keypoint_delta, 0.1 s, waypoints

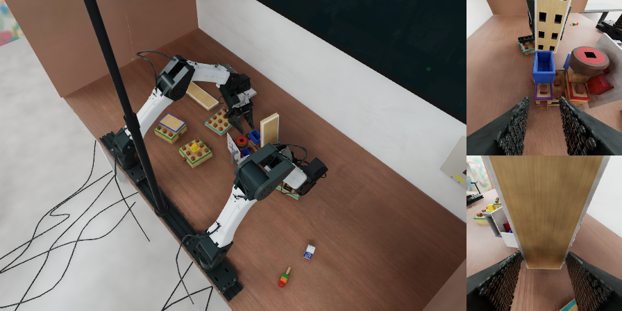R 143 986 704, -49 27 83, 85 -10 52, 63. L 57 1002 861, 46 50 -74, -85 0 -53, 45. Camera 1070, 0 81 59, 100 0 0

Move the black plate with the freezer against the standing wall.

R493517503529490519461505477 L499498500497498496504499502
